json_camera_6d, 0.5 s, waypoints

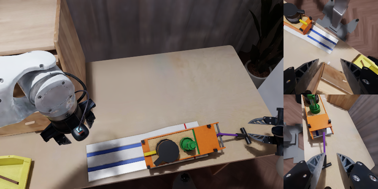R 388 119 732, -57 7 82, 10 -98 15, 33. L -184 109 603, 0 54 84, -74 57 -37, 59. Camera 817, 0 -55 -84
{"right": {"position": [0.388, 0.119, 0.732], "rotation": [-0.818, -0.165, -0.551, 0.098, -0.984, 0.150], "gripper": 0.033}, "left": {"position": [-0.184, 0.109, 0.603], "rotation": [0.677, 0.616, -0.402, -0.736, 0.569, -0.367], "gripper": 0.059}}

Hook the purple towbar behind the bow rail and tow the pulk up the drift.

{"done": true}
